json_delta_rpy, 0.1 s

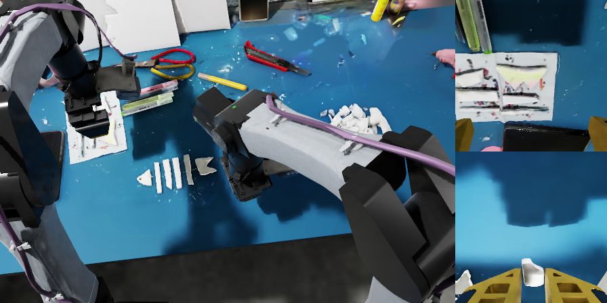R 247 -14 57, -2 -2 -100, -93 -36 3, 13. L 384 281 113, -1 1 -100, -96 -29 1, 82. Camera 0 -5 719, 44 4 -90, 2 -100 -3

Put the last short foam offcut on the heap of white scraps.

{"right": {"position": {"x": -0.2, "y": -0.5, "z": 0.1}, "grip": 0.09}}
